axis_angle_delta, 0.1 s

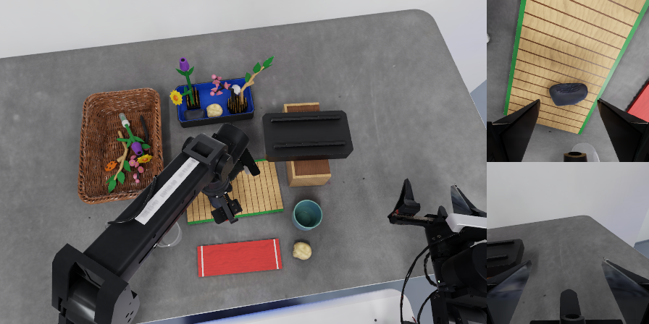R 281 -382 168, 95 -24 -22, -25 -97 -5, 88. L 353 36 42, -1 2 -100, -94 -33 0, 74. Camera 161 0 743, 36 -5 -93, -13 -99 0

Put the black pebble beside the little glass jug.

left position: 0.2 -0.4 -2.0; rotation: -0.63 -0.32 0.71 1.0; gripper: 7.5
